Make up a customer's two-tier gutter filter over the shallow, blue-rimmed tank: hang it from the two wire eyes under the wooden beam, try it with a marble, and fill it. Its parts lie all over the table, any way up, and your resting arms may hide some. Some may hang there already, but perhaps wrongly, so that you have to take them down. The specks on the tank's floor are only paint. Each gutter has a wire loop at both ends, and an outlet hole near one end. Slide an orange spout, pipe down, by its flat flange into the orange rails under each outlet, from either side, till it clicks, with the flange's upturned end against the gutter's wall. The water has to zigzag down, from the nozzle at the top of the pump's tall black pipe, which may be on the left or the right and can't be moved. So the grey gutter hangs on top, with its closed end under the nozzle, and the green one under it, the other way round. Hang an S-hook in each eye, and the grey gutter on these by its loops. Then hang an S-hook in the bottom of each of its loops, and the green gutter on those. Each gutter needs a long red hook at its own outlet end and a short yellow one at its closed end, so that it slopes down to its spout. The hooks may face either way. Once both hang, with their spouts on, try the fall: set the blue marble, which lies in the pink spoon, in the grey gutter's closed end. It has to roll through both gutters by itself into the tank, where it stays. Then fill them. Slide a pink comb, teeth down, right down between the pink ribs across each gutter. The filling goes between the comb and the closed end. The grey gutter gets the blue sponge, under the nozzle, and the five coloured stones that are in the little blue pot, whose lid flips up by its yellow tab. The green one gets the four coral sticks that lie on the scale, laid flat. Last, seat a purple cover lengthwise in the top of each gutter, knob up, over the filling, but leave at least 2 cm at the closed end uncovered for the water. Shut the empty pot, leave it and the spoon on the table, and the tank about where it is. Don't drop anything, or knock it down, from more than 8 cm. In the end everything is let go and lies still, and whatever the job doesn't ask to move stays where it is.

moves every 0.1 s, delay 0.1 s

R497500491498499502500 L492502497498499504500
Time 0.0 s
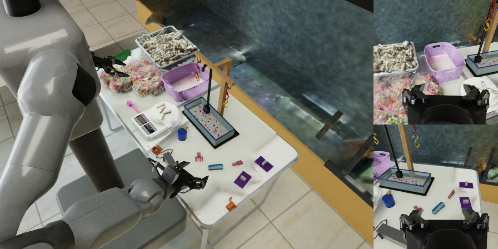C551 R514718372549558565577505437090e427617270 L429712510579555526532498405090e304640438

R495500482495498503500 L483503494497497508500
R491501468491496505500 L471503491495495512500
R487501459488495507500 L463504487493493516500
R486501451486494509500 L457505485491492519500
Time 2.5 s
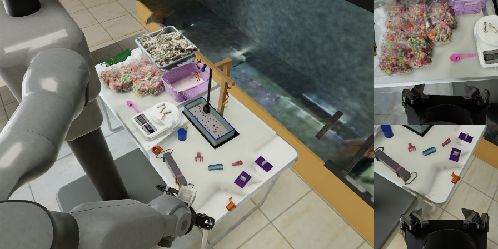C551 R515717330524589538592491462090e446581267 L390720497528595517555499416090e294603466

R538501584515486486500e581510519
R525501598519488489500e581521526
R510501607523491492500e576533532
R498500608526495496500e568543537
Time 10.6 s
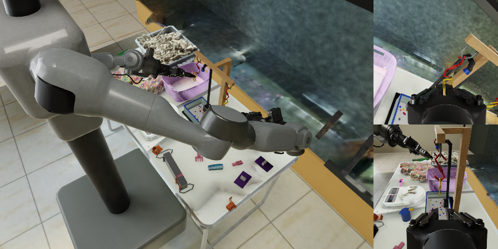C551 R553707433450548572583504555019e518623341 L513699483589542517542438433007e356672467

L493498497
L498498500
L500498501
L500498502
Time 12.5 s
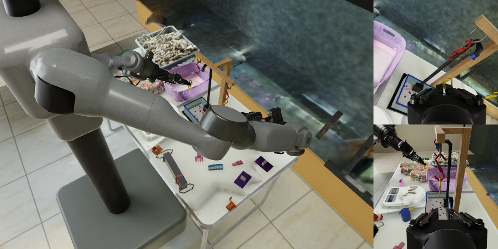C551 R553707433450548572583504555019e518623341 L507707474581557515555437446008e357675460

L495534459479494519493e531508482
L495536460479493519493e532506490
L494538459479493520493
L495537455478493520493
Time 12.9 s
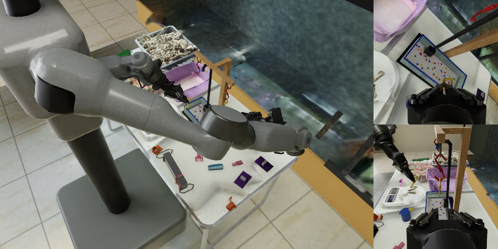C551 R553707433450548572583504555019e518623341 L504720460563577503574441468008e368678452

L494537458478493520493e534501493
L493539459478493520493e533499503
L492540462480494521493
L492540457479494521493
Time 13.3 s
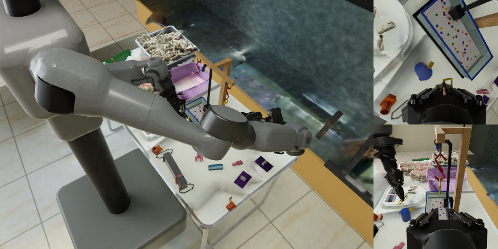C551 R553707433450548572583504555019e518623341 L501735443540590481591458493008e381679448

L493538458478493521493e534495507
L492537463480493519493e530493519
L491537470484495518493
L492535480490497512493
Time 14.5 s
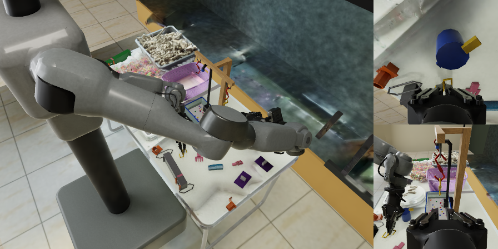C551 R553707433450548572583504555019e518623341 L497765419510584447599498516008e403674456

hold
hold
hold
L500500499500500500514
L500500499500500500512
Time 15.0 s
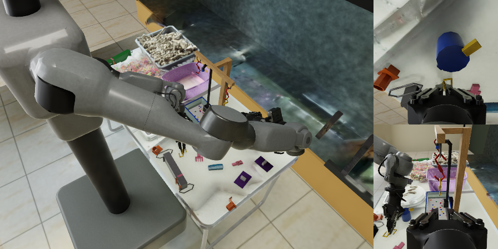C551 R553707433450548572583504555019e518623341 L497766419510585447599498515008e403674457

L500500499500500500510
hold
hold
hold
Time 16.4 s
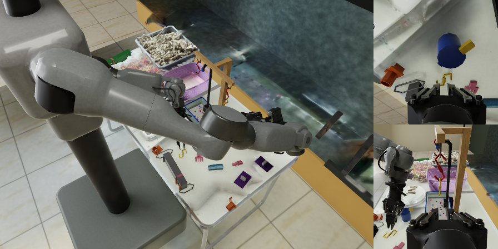C551 R553707433450548572583504555019e518623341 L496759422509585447599498514018e401674461

L502467531511519486500
L505463527512522484500
L505462527513523483500e494483541
L504464528513524483500e494479545
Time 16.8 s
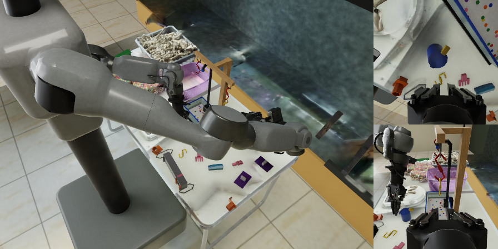C551 R553707433450548572583504555019e518623341 L497746433513589456597480488018e397670476

L504464528513524483500
L504464527513523483500
L504464527513523483500
L504464527512523483500
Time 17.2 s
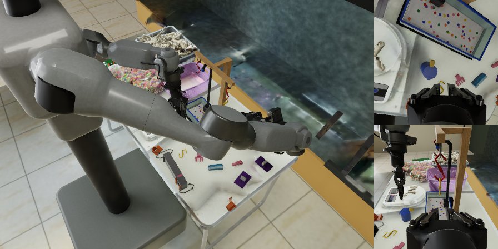C551 R553707433450548572583504555019e518623341 L498732444522592468580464452018e394662491

L504464526512523483500e491468540
L503467527513523483500e490463542
L502468529514524484500
L501471526513523484500
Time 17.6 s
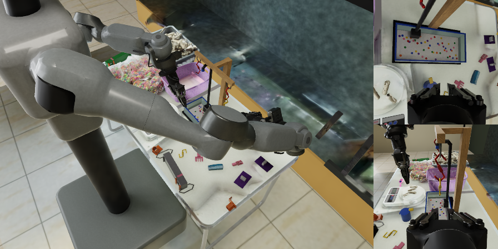C551 R553707433450548572583504555019e518623341 L500718455535590474548459423018e389650505

L503471527512522484500
L501475528513523484500e492439540
L502476531514523484500
L499480528513523485500
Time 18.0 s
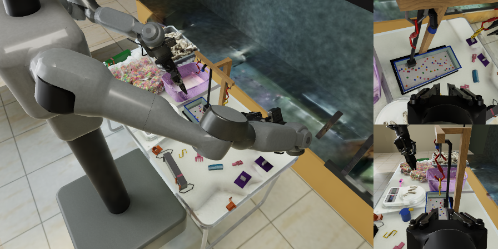C551 R553707433450548572583504555019e518623341 L502707465548584476510467406018e384632518

L500481527513522485500e484463516
L501483529513522484500e486463514
L501484529513522484500
L501486531513521485500
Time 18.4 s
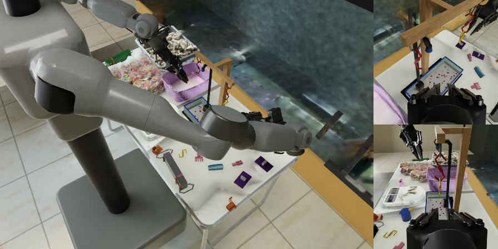C551 R553707433450548572583504555019e518623341 L503699474559576472471488405018e378618525

L502485532513521485500
L502485532513521485500
L502485533513521485500
L502486532512520485500
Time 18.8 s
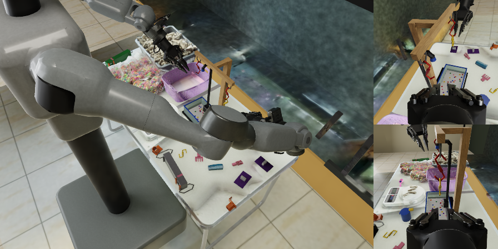C551 R553707433450548572583504555019e518623341 L504692483565567464442514420018e373611527

L503486533511519485500
L502489529510515488500
L503491526508512490500
L502493518506509493500
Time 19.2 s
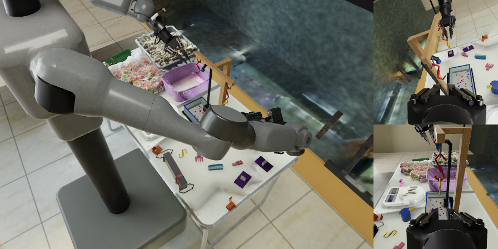C551 R553707433450548572583504555019e518623341 L504686492567559455428538442018e372608527

L502496516505506495500
L502497508502503498500
L501499505
L501499502
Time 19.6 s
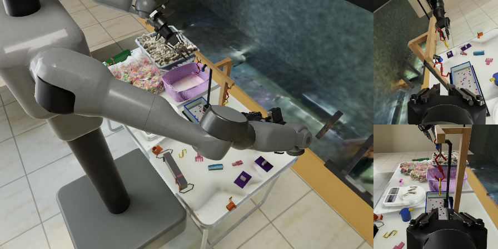C551 R553707433450548572583504555019e518623341 L504685496566558453425544450018e373608527

L501499502
L501499502
L501498502
L501498502
L501499502
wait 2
L507500493
L513500486500498501500
L519502477
L520503474500500501500
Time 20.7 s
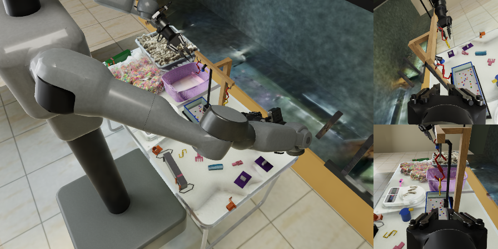C551 R553707433450548572583504555019e518623341 L508686493567559454426544449018e376609527

L518507479
L515510485
L511511493
L507510496e507510497
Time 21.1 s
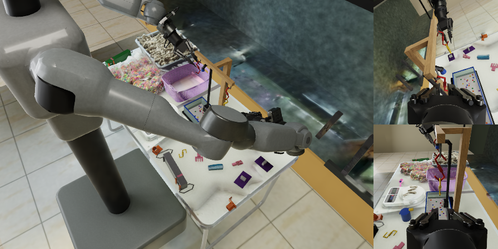C551 R553707433450548572583504555019e518623341 L515688485566559454425543449018e383611526

L503505500501499501482e502508498
L501502501500499500482
L501499500500500499489
L500500500500500500493
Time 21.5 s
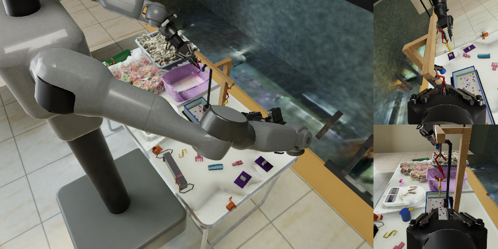C551 R553707433450548572583504555019e518623341 L516690485566560454426543449007e384613526

L500500501500500500493
L500499501500500500493
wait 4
L499497500
L498494499
L497491498
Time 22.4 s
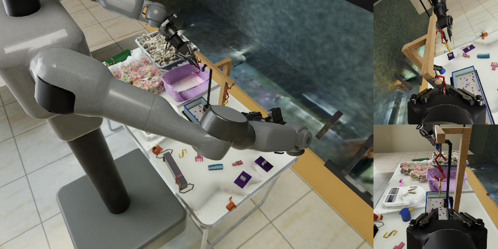C551 R553707433450548572583504555019e518623341 L516690484566560454425543449007e384613526

L496491497
L496492497
L495492496
L493493495
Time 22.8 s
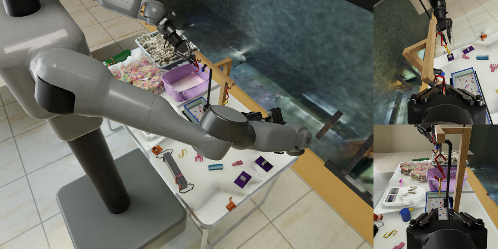C551 R553707433450548572583504555019e518623341 L515687483566560454425543449007e382612526

L491494494
L490497493
L490498493
L493500495
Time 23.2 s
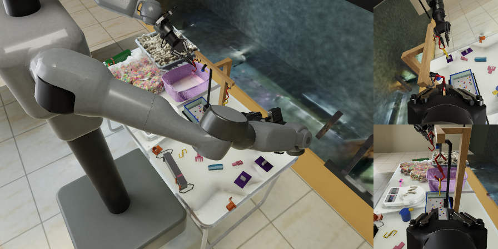C551 R553707433450548572583504555019e518623341 L511685481566560454426543449007e379611527

L497502497
L499502499
L499502500
L499502500
L499502500
L499502500
L499502500
hold
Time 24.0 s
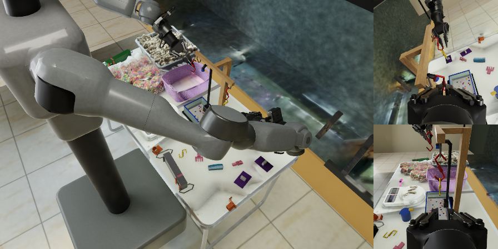C551 R553707433450548572583504555019e518623341 L510685480566560454425543449007e378611527

hold
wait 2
L492508502505502500493
L485516505510505501493
L474526507517509502493
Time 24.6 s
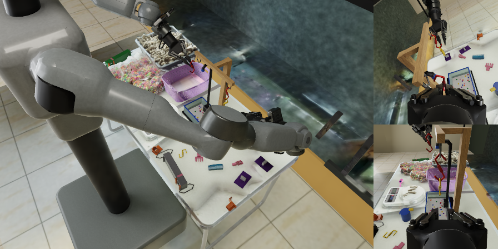C551 R553707433450548572583504555019e518623341 L508688481565562456424545453007e377610527

L469532510522512501493
L463537510524513502493
L461539510525513502493
L462538509526513502493e487503499
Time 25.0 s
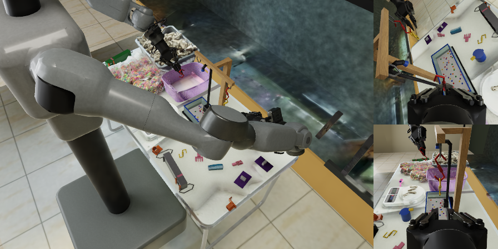C551 R553707433450548572583504555019e518623341 L495702487557576469418554483007e373609527

L461539509526514502493e488506498
L461539507525514502493
L460540509525513503493
L459541507524513503493
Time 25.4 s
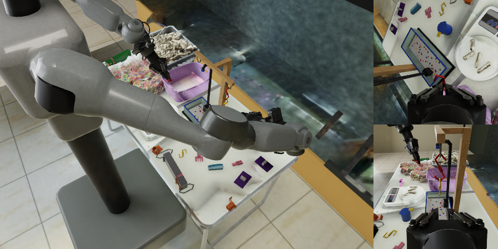C551 R553707433450548572583504555019e518623341 L480719493551586491417552521008e369610526

L459541507524514503493
L458542508525514503493
L459542508525513503493e503520495
L458543507525513503493e505526493
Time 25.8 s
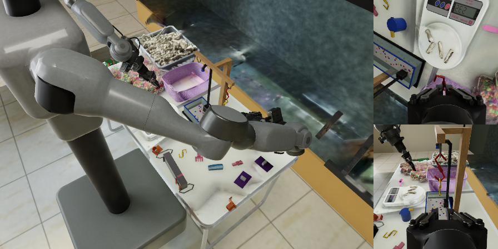C551 R553707433450548572583504555019e518623341 L466733499549586512422538550008e370612526

L458544509525513503493
L461542509523512503493
L465539510522511503493
L476535507515507502493e499531486
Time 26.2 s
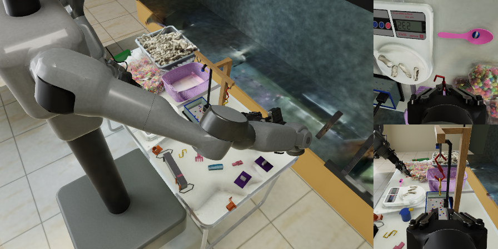C551 R553707433450548572583504555019e518623341 L449750503552578535434510575008e373624522

L485532504508504502493e491529486
L494525506503500501493
L500521504
L503514502
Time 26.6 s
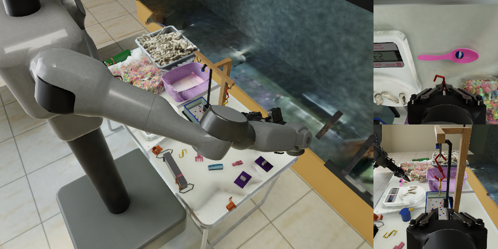C551 R553707433450548572583504555019e518623341 L443762505552576540439501579008e373634518

L502511502e489513492
L502505501e487509494
L500501503
L501499503
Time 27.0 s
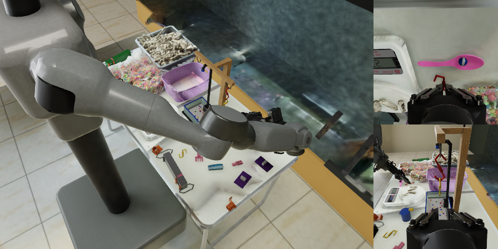C551 R553707433450548572583504555019e518623341 L444766504552576540439501579008e371638516

L501499502
L501499502
L501500502
L501500502
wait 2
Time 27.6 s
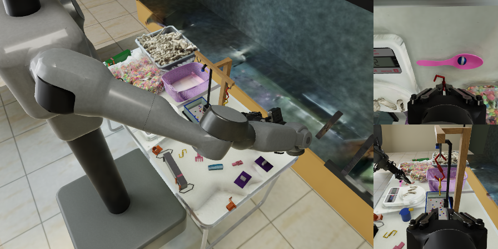C551 R553707433450548572583504555019e518623341 L444766505552576540438501579008e371638516

hold
L500500500500500499514
L500500500500500499512
L500500500500500500510
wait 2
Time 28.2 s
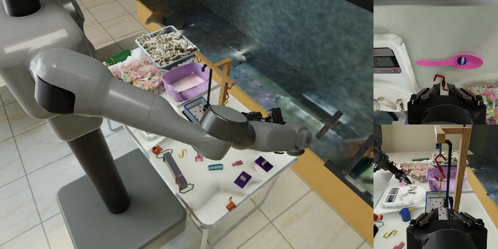C551 R553707433450548572583504555019e518622341 L444766505552575540438501579018e371638515

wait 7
R495499508499499499500
R489498516498498499500
R483497524499497499500
R481498526499497499500
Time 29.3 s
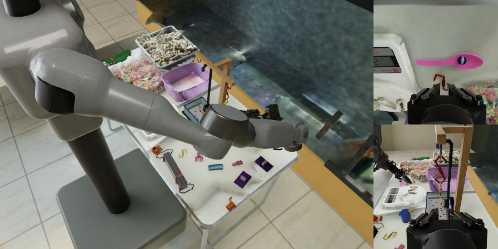C551 R550707437450549571583504556019e518621341 L444766505552575540438501579018e371638515

R482504523
R485507520
R490508513
R491508509
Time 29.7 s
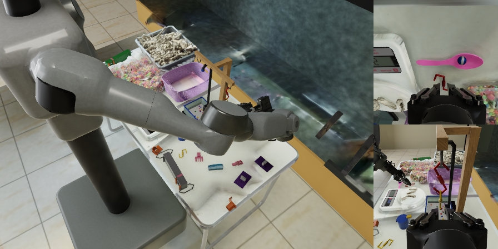C551 R545708445449550570582503557019e519621343 L444766505552575540438501579018e371638515

R495505504500500500482
R497503502500500500482
R498502500500500500489
R499502499
